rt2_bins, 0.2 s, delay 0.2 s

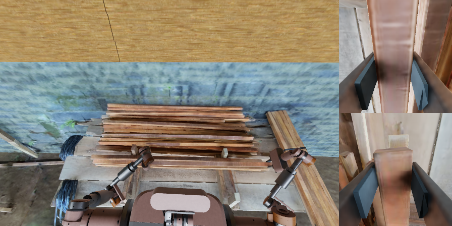R 441 -672 175, 14 3 -99, -99 -1 -14, 32. L 410 206 172, 13 1 -99, 99 2 13, 30. Camera -53 18 1327, 63 4 -77, 5 -100 -1

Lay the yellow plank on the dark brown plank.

0 128 125 124 128 128 130 255 131 124 125 129 128 127 255
